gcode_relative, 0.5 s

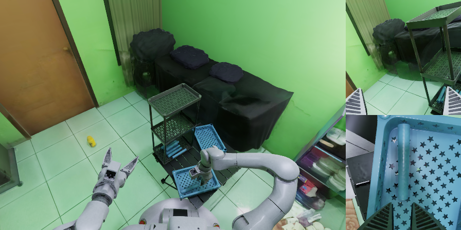R 364 -117 76, 0 1 -100, 89 45 0, 27. L 290 291 486, 94 -1 -34, -11 -96 -27, 119. Camera -125 59 1187, 70 2 -72, 5 -100 2

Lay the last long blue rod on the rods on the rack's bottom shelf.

T1 G91 G1 X-4.2 Y-0.4 Z0.5 A0.0 B-0.1 C0.7 S28.2
